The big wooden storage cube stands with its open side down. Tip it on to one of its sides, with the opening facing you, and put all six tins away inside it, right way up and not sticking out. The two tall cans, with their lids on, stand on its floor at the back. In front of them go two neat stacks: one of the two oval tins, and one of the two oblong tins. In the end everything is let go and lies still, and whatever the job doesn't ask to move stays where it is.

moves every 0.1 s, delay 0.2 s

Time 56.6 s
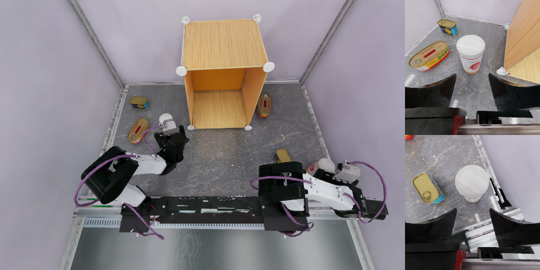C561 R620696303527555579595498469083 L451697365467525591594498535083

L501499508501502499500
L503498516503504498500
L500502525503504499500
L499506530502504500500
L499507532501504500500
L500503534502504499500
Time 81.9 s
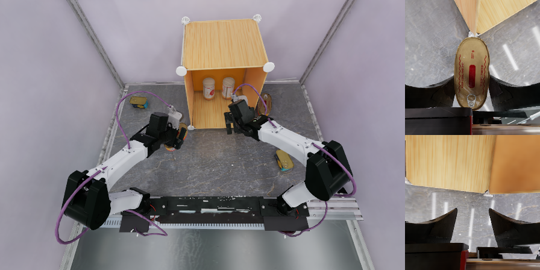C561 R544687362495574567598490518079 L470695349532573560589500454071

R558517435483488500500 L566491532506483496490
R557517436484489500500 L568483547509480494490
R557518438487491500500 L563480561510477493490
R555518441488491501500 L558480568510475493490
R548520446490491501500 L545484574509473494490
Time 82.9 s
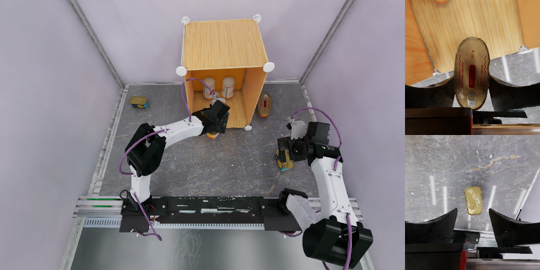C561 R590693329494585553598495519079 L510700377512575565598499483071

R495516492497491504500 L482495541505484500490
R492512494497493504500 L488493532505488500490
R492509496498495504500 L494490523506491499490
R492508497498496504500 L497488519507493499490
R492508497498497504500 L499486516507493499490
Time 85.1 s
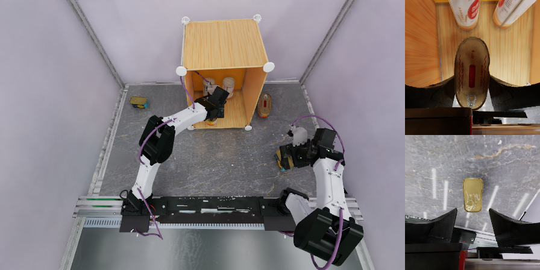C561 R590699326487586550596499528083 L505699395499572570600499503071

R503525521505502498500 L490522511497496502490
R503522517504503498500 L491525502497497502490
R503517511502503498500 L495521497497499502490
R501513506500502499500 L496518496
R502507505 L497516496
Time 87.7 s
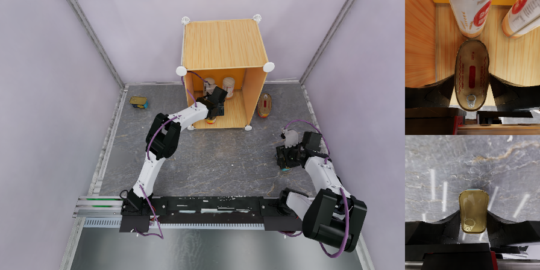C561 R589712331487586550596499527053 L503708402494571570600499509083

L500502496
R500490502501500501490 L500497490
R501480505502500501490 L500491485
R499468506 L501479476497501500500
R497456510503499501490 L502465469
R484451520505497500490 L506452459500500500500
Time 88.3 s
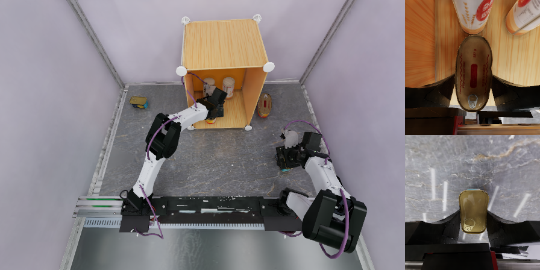C561 R589711329486587548596500527053 L502709400493573568600501509083

R471454526504495501490 L506445451502499502500
R452463530502494501490 L499447445507493506500
R444468533501496502490 L489455441511487510500
R440473537502499501490 L466464440513482511500
R439475540503503501490 L448467443514480510500
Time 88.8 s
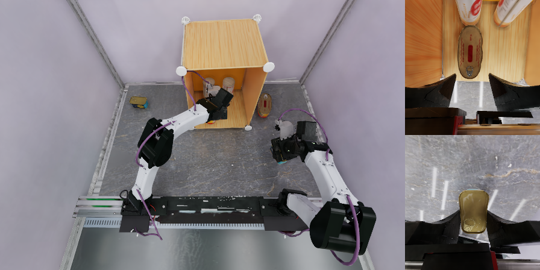C561 R575699337480586548592499539053 L505692383491570571599502511083

R440477544505506501490 L428467453513478505500
R439477550507508501490 L420462464513478500500
R438479555508510502490 L415464479510478496500
R438481559509512503490 L413470489507478494500
R443484565509516503490 L410479506504476494500
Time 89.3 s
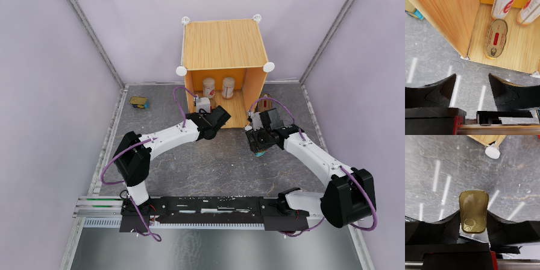C561 R547696348480588542590500543053 L481680364472559576594501534083

R448487570509519503490 L411488515501476495500
R461489578509523502490 L420496526498478497500
R472491583509526502490 L427503534496480497500
R485493579508526501490 L436508542496482497500
R494494573506525501490 L444509552497483498500
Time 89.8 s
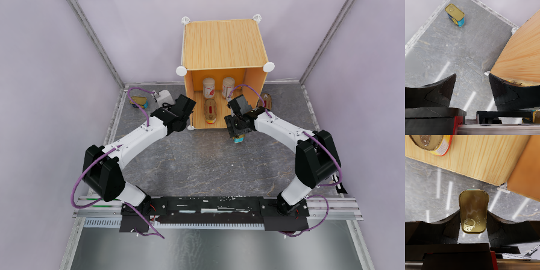C561 R530698368487588546596500528053 L448675372452559565578493563083

R503495559504520500490 L451510560498485499500
R509495551504517499490 L453510563499486500500
R512493538504513499490 L452513564500486502500
R509491530503509499490 L451514563500486503500
R507489521504506499490 L450517562501486505500
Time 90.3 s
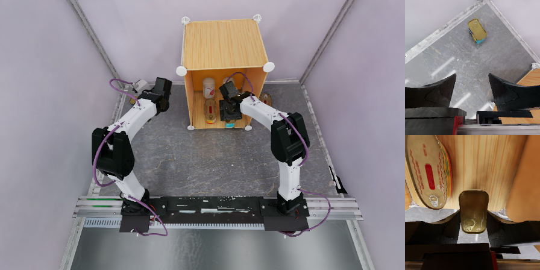C561 R527702388496587549600500509053 L423681392437561549558494582083

R506487517504504499490 L449518560500486507500
R506487514505504499490 L451518553500487509500
R506487514505504499490 L453517546499488510500
R506486515505504499490 L461517531498490509500
R506486515505504499490 L467516523497492509500
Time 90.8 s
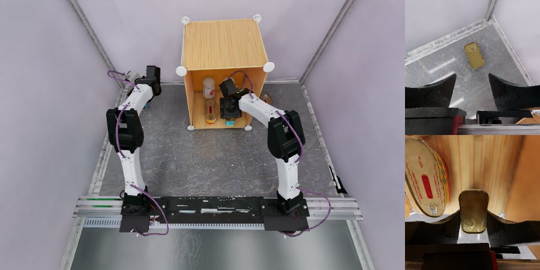C561 R528703390497588548600500507053 L405690417427556538542493591083

R505488513505503499490 L476514512496494507500
R504493509504502499490 L483511507496496506500
R503498503 L488506501496498505500
L491502498496499504500
L492499498497499504500
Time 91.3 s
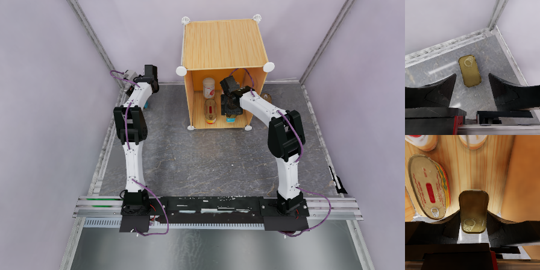C561 R529699393500586551600498504053 L398697424422553533536495593083

R498499501 L492499498497499504500
L492499498497499504500
L493499499497499503500
L494500499497499503500
L495500500498500502500
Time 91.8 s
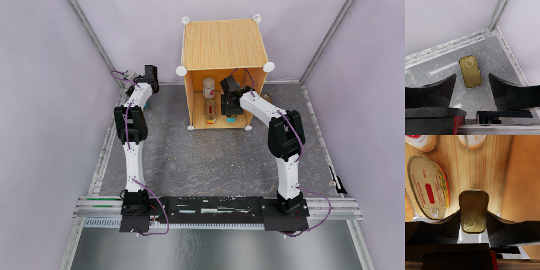C561 R529699393500586551600498503053 L397696424421552532535496593083

L498502498
L499502498
L501502498
L501502499
L501502499
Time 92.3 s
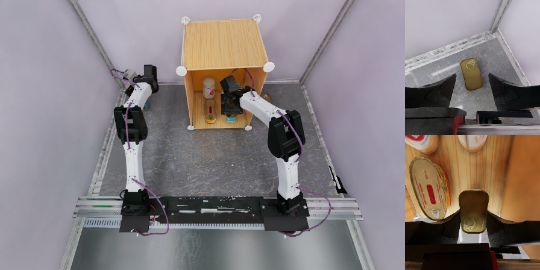C561 R529699394500585552600498503053 L395696424420550532535498594083

L501502499
L501502499
L501502499
L501502499
L501502499
L501502499
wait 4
R500501506 L499505505502499499500
R500502514 L498511510504499499500
R498505521499500501490 L497521511504499499500
R498509527 L496530513504499499500
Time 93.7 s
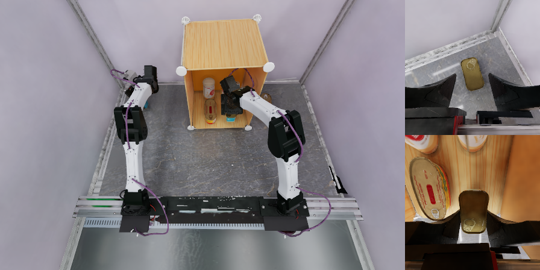C561 R529699394500585552600498503053 L395697424420551531535499594083

R500515520 L496534509
R502519511 L496535505501499499500
R501518504 L496530502500500499500
R499515504 L497523502500500499500
R498513503 L498515503
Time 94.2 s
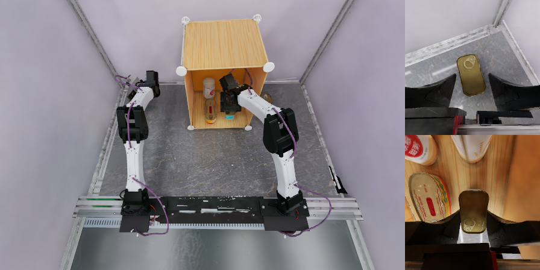C561 R529703400500585552600498502053 L395708425419551530535499594083

R499514502 L498509504
R500513501 L499507504
R500513501 L499507504
R500512500 L499507503
R500512500 L499507503
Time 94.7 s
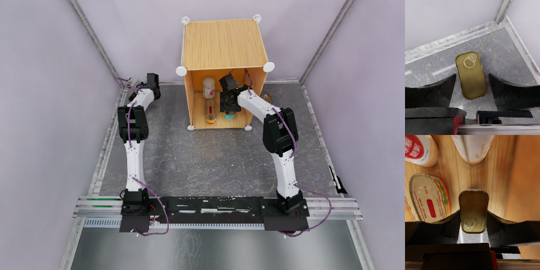C561 R528703401500585553600499502053 L394710424419551530535499594083

R501511500 L499506503
R501507500 L500505502
R501502500 L500502502
L501499502
L501497502
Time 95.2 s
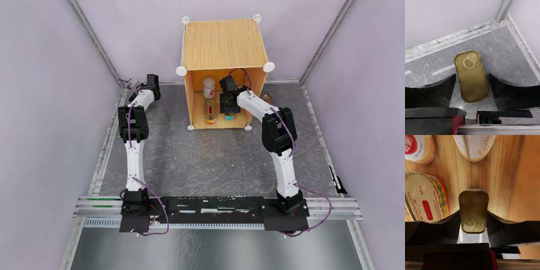C561 R528706401499586551600499503053 L394712425419551530534499594083

L501497502
L501497501
L500497501
L500497501
L500497501
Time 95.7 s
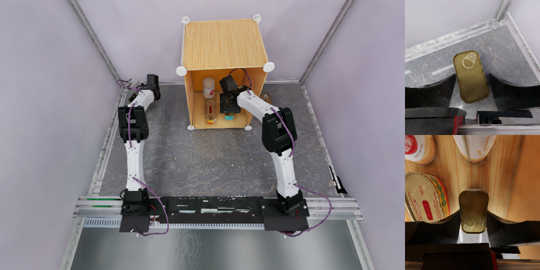C561 R528706401499586551600499503053 L394712425420551530535499594083

L500497501
L500497500
L500497501
L500497501
L500497501
L500497501
L500497501
L500497501
L500497501
L500498500
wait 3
R501500500500501500524 L500500499500500500460
R500500500500501500524 L500500499500500500460
R500500500500501500523 L500500499500500500460
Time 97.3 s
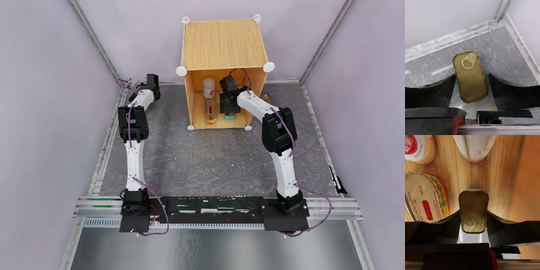C561 R528707401499586551600500503053 L394712425420551531535498594071

L500500499500500500460
L500500499500500500460
L500500499500500500460
hold
R500494494 L499485501500500502490
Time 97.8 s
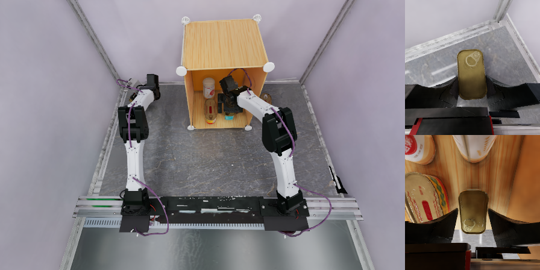C561 R528707401499586551600500503075 L394712425420551531535499594054

R501488489 L498471503501500503490
R501479480 L500459501501500503490
R500467473499500500500 L502447499502501503490
R499452466501500500500 L513443492504504503490
R497446461 L521440484505507503490
R496455450507499494500 L535439473506512502490
R496465444513498489500 L549442471508516502490
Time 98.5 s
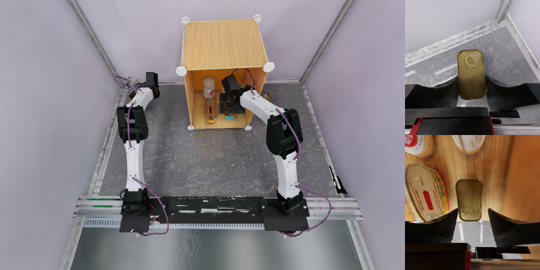C561 R530697394499586552600500502075 L394706420420552529537504593054

R507476440518501486500 L558450469508519501490
R514477447524504487500 L561456468509521501490
R531477461527509494500 L560461467509521500490
R544477471527512500500 L558464464508521500490
R558481485524513507500 L557466464509520499490
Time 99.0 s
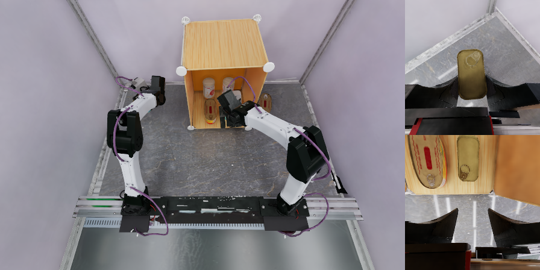C561 R534689368509576564599485504075 L414693402428553546557505582054

R566486495521513512500 L558468463508520499490
R571493512515512514500 L559473461507520499490
R569500522510507514500 L560476460507520499490
R555507537505500512500 L560480458506519499490
R545514546502495510500 L560483457505519498490
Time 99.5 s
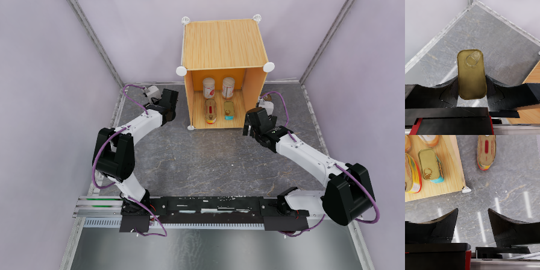C561 R564686363518562576598497479075 L437686384444552565577502564054

R527517558499491506500 L560486458505517498490
R515518567498489502500 L559490457504515499490
R500508574501489499500 L560494460503513499490
R493501575504489497500 L561495464503511500490
R489499563504491496500 L562495476504509500490
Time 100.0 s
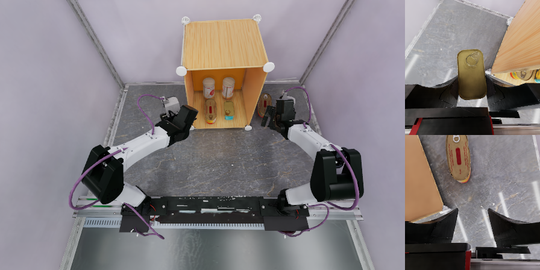C561 R581697380517569571597502475075 L464682367467552579592500539054

R490502553504493496500 L566493488505508500490
R490502538503494496500 L571490508506507499490
R493502529503495497500 L573487519507507498490
R493498521503496498500 L572485529507508498490
R493494517504496498500 L572485535507510498490
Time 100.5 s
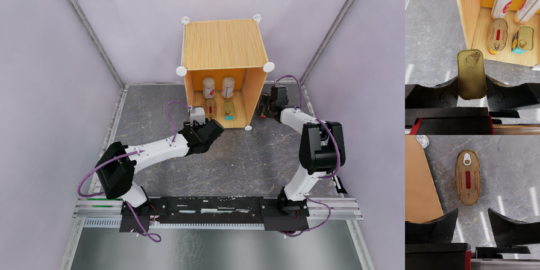C561 R581701396516568571598499479075 L490685360481554582598501522054

R493492514504496498500 L573485540506514498490
R493492513504496498500 L574486543505517498490
R493492513504496498500 L569487544504519497490
R493493513504497499500 L562488546503519497490
R494494511503497499500 L549489543503516497490
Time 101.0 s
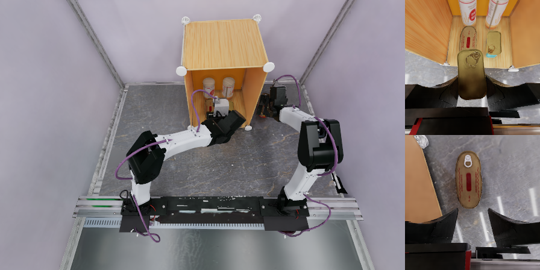C561 R580701397516568572598499480075 L515684372494552585600502506054

R496496507 L538489542503513497490
R498499503 L528489534504509496490
L523489526504507496490
L519487518504505495490
L517485513504503495490
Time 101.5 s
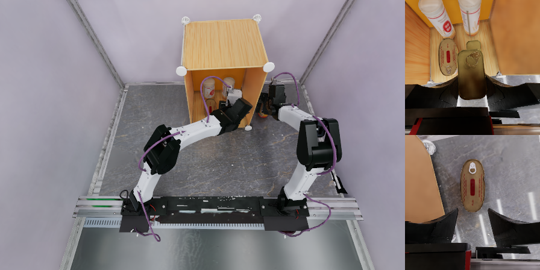C561 R579700400515565574598498482075 L525686384505554584600503492054

L515484511505502494490
L513484510505501494490
L511486510505501495490
L511486510505501495490
L511487509505501495490
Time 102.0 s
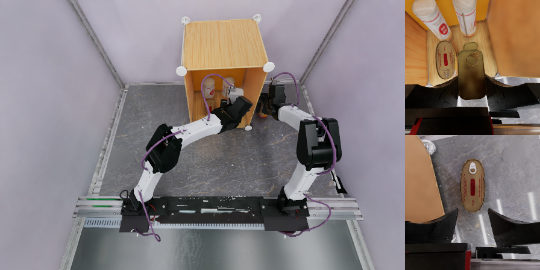C561 R579700400515566574598498482075 L527686384507555584599503490054

L509489508504500495490
L505493505502500497490
L502498502
hold
L499502499
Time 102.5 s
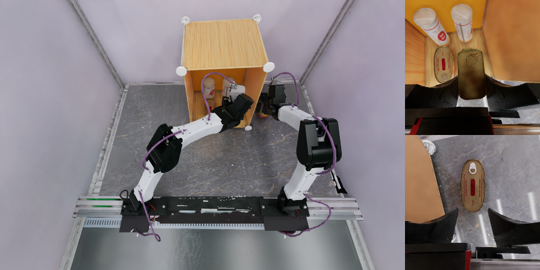C561 R579700400515565574598498482075 L530682387510550586599498489054

L499503499
L499502499
L499502499
L499502499
L499502499
L499502499
L499502499
L499502499
L499502499
L499502499
L499502499
L499502499
L499502499
R501506504501501500509 L499503508500498500490
R501511510503501500509 L499504517500497500490
R502520516502501500506 L498506529500495500490
R504524521 L497505536500493500490
R506521526501501500500 L497507533501494500490
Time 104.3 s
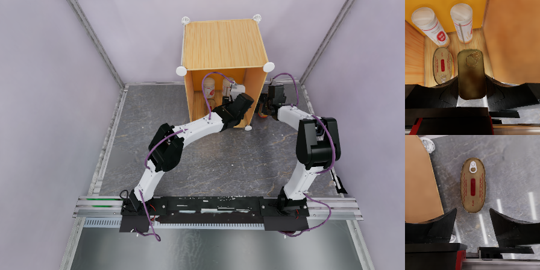C561 R579703401514566573598498483083 L530685391508551586600499491054

R508516530 L497510526501495500490
R510507532503501500500 L498514513500497500490
R510504530503501500500 L500514507
R512501524503502500500 L502510502
R512500519503502500500 L503505501502499498490
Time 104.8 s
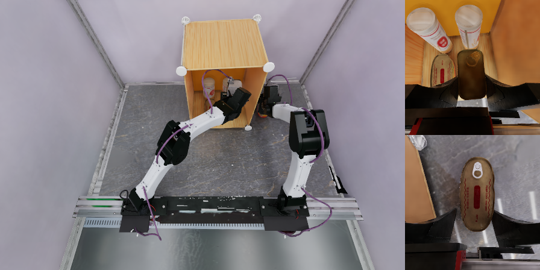C561 R578712411514567572598498483083 L528692401502552585600501497054

R510500510 L503502501503499497490
R509500505 L503502501502499498490
R508500502 L501503500
R508500502 L501503499
R508500502 L501503499
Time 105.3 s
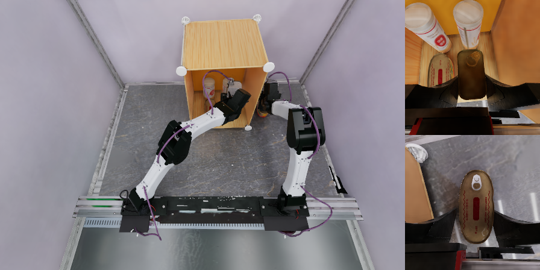C561 R579712415514566573598499482083 L528693402503552586600500497054

R508500502 L501503499
R508500502 L501503499
R506499502 L500503499
R503499502
hold
hold
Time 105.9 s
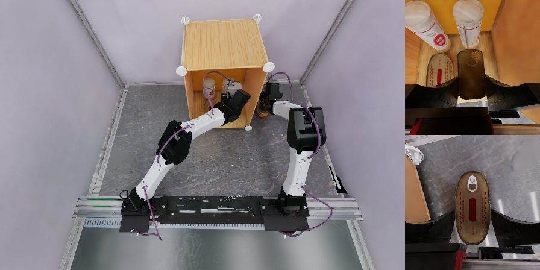C561 R581712415515566574598499481083 L528694402503551586600499497054

hold
hold
hold
hold
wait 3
R499500499499500500460 L500500499500500500522
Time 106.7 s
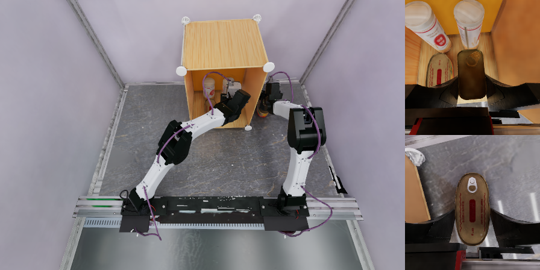C561 R581712416515565574598499481083 L528693402502551586600499498054

R499501499499500500460 L501500499500500500522
R500501499499500499460 L501500499500500500521
R500501499499500499460 L501501498
R500501499499500499460 L500502498
R501501499499500499460 L500502498
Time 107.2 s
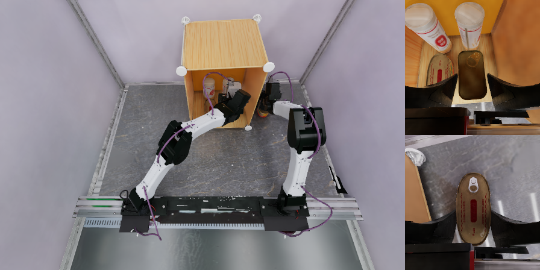C561 R581712416515565574598499481071 L528693402502550587600498499075

L500502498
R502483504503500499490 L499497493
R502466509506501498490 L499491488
R501454505506501499490 L498482480498501500500
R501442502506501499490 L498467474
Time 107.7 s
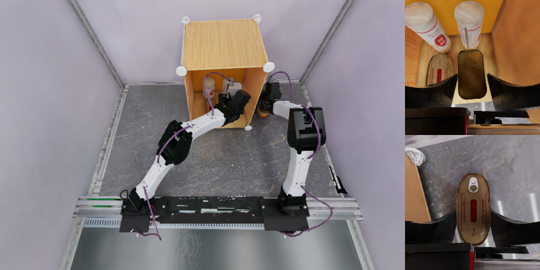C561 R581712416515566574598498482071 L528695401501551586600499499075

R502435485508502499490 L496452469499500498500
R501429469509503499490 L494445467
R500428451511505499490 L481452466499500499500
R498438437510506499490 L469463465498500501500
R492453430508507500490 L450475461496502503500
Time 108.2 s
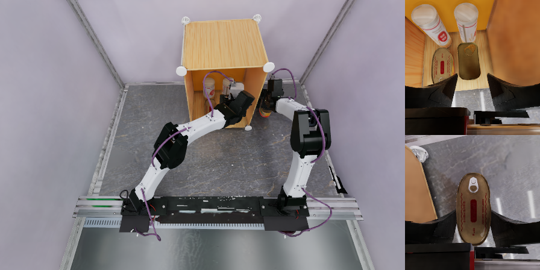C561 R582701407516567572598497481071 L530682390505551586600497496075

R488465428506508501490 L441477461496503502500
R483471429505509501490 L435478460497505500500
R479473429505510502490 L435475463498507498500
R471476432505510502490 L434478472501508498500
R465480434505510502490 L432484479502510499500
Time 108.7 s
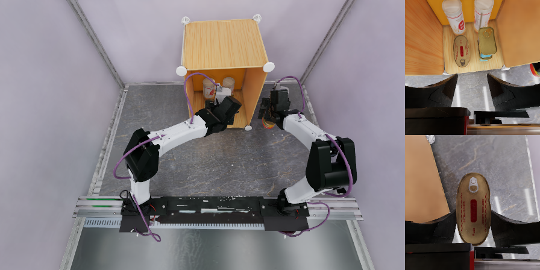C561 R576689378519566572598495479071 L507675372506556582600500493075

R456486443504508502490 L431492490503510500500
R450492450503508502490 L430498499504511500500
R446495464502506501490 L433500507504510500500
R443495475503505501490 L435501511505511501500
R440489496505503501490 L445499512505511501500
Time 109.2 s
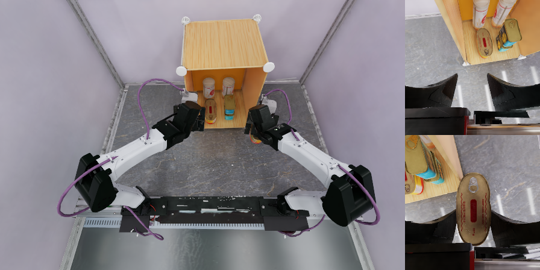C561 R552685356515567573598496483071 L476672366509555583599498490075

R437484511507501502490 L453499511505511501500
R438483525508499503490 L465498510504511501500
R439483533508497503490 L472497509504511500500
R444485543507496502490 L482497507503510500500
R445485550507495502490 L488497506503509500500
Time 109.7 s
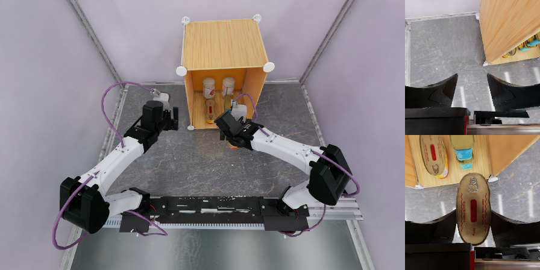C561 R525686357509569572600495492071 L453674369511553584599498489075

R453486554506494503490 L497496504503508501500
R460487554505493503490 L501496503503507501500
R472487549504494504490 L503496502503506500500
R482487546504496504490 L502496503503505500500
R491487536504498503490 L501496503503504500500
